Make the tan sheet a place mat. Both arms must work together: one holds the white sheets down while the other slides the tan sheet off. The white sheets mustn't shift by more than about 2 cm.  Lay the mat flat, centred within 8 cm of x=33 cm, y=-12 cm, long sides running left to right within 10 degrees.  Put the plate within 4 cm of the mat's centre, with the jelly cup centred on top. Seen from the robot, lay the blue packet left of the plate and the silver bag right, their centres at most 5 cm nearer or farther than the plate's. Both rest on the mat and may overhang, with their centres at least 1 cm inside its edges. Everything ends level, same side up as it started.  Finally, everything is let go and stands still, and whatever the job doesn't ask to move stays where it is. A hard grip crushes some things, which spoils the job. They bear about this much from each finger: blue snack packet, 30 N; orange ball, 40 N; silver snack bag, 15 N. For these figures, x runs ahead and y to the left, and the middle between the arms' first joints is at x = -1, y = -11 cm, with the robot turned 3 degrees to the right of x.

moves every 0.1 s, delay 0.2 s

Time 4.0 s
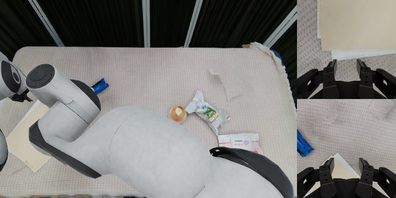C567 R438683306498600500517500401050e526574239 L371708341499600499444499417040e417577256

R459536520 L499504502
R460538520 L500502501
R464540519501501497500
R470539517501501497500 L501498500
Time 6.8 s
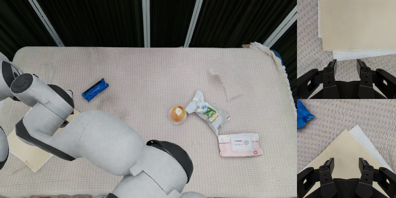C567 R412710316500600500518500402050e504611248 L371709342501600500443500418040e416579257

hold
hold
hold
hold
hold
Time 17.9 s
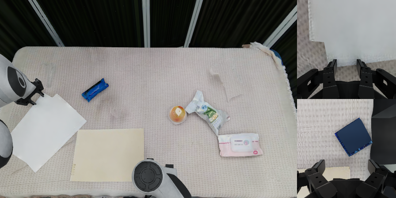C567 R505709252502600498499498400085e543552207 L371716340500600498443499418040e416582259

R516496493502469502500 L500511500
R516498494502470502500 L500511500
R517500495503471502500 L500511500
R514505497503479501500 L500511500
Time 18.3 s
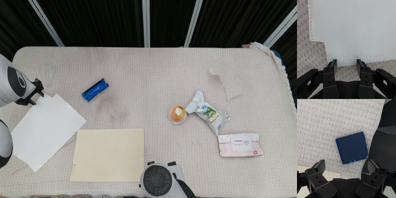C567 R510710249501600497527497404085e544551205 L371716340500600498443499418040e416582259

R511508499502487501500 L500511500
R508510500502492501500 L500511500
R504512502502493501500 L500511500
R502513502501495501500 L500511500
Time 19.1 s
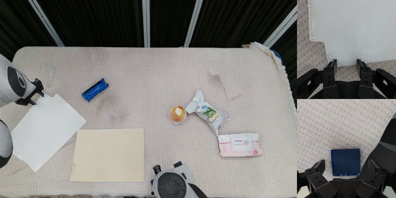C567 R518713248501600500545500411085e546552208 L371716340500600498443499418040e416582259

R489513500500497501500 L500511500
R490510501500497501500 L500511500
R490508503500497501500 L500511500
R490507504500497501500 L500511500
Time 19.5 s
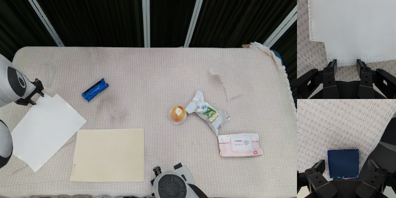C567 R518715246501600500545500411085e544553211 L371716340500600498443499418040e416582259

R490507504500497501500 L500511500
R492507503 L500511500
R494506502 L500511500
R496504501 L500511500
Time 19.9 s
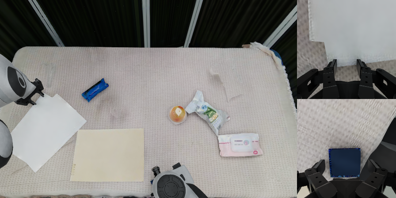C567 R517716247500600500547500411085e543553212 L371716340500600498443499418040e416582259

R498502500 L500511500
L500511500
R502498501 L500511500
R502497500 L500511500
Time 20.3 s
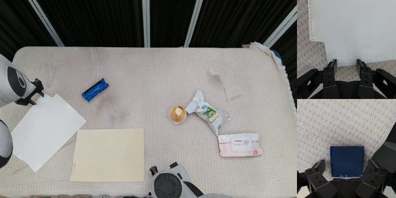C567 R515718247500600500548500412085e541555215 L371716340500600498443499418040e416582259

R501497500 L500511500
R501497500 L500511500
R501497499 L500511500
R501497500 L500511500
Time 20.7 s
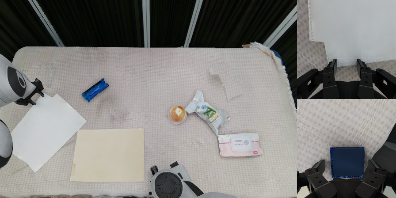C567 R515718247500600500547500412085e541555216 L371716340500600498443499418040e416582259

R501497500 L500511500
R501497500 L500511500
R501497500 L500511500
R501497500 L500511500
R501497500 L500511500
R501497499 L500511500
R501498499 L500511500
R501498498 L500511500
R502499498 L500511500
R502500498 L500511500
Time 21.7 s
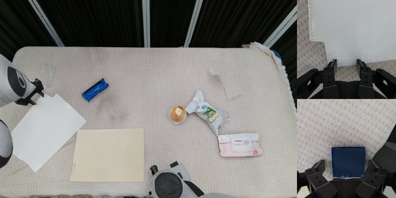C567 R515717248500600500547500412085e542555215 L371716340500600498443499418040e416582259

R501500498 L500511500
L500511500
L500511500
L500511500
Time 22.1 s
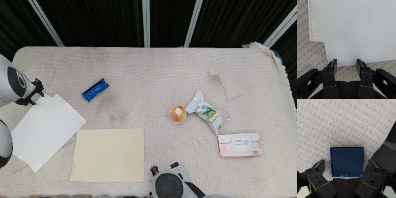C567 R516717247500600500547500412085e542554215 L371716340500600498443499418040e416582259

L500511500
R500500500500500500460 L500511500
R500500500500500500460 L500511500
R500500500500500500460 L500511500
R500500500500500500475 L500511500
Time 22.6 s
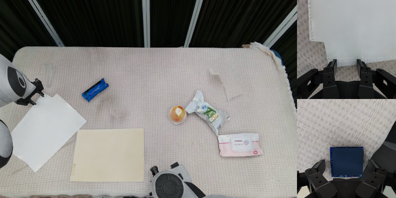C567 R516717247500600500547500412077e542554215 L371716340500600498443499418040e416582259

R500500500500500500484 L500511500
R500500500500500500485 L500511500
R498489501500500500485 L500511500
R497477502 L500511500
R488471508500501500490 L500511500
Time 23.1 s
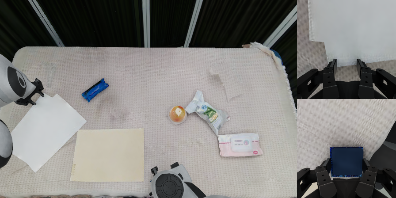C567 R515717247500600500547500412060e542554213 L371716340500600498443499418040e416582259

R480467514501502500490 L500511500
R470474519501505500490 L500511500
R462483522501509500490 L500511500
R457493523500512501490 L500511500
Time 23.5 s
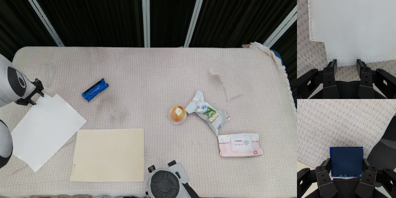C567 R512710248501600499547499412060e545551206 L371716340500600498443499418040e416582259

R454500523499513501490 L500511500
R452505523498513500490 L500511500
R450509522497514500490 L500511500
R447513521497514500490 L500511500
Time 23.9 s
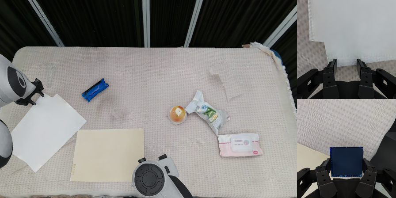C567 R503704255500600502539502408060e545551202 L371716340500600498443499418040e416582259

R446515520496513501490 L500511500
R446515520496513501490 L500511500
R447515521497513500490 L500511500
R447515522497513500490 L500511500
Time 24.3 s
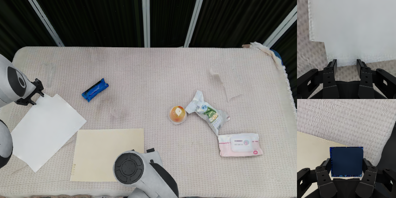C567 R491703261500600502528502404060e542552208 L371716340500600498443499418040e416582259

R448515523497513500490 L500511500
R449515524497513499490 L500511500
R449516524498513499490 L500511500
R451517523498513499490 L500511500
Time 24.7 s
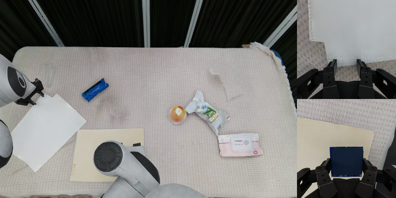C567 R478702266499600501517501401060e537555214 L371716340500600498443499418040e416582259

R455519521498511499490 L500511500
R462520518498509499490 L500511500
R472519513499507499490 L500511500
R478522511499505499490 L500511500
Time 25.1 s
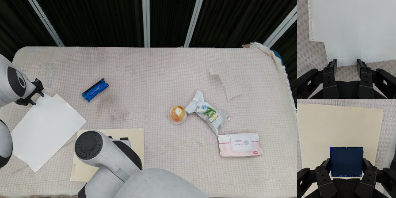C567 R466702272500600501506501400060e532559219 L371716340500600498443499418040e416582259

R481524508499503499490 L500511500
R482524507 L500511500
R482524507 L500511500
R482523507 L500511500
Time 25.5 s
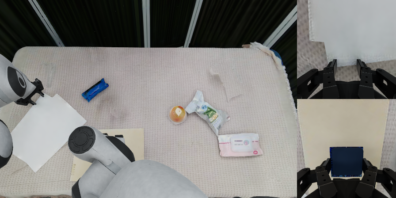C567 R462704275499600500503500400060e529562223 L371716340500600498443499418040e416582259

R485524506 L500511500
R487524504 L500511500
R488525503 L500511500
R489523503 L500511500
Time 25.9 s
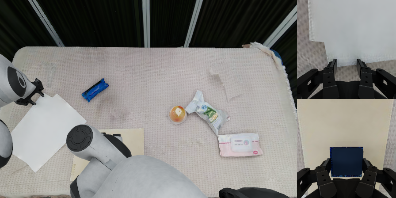C567 R460706276500600500504500400060e527563225 L371716340500600498443499418040e416582259

R489520503 L500511500
R489518504 L500511500
R489516504 L500511500
R489516503 L500511500
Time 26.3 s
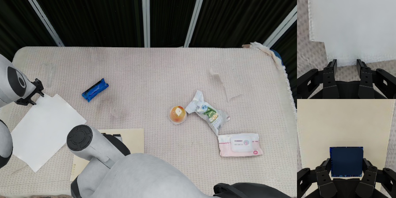C567 R460708276500600499504499400060e526565226 L371716340500600498443499418040e416582259

R489516503 L500511500
R490516502 L500511500
R492513501 L500511500
R496509501 L500511500
